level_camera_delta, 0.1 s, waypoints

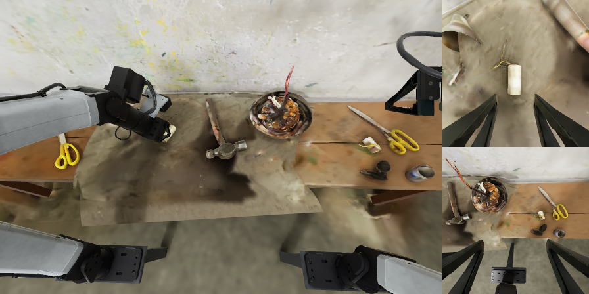R 354 242 216, -2 89 46, 100 3 -1, 98. L -205 478 323, 18 92 35, 89 0 -45, 57. Camera 546, -1 88 48, 100 1 0

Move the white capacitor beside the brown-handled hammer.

R500500500 L506532516500499500499
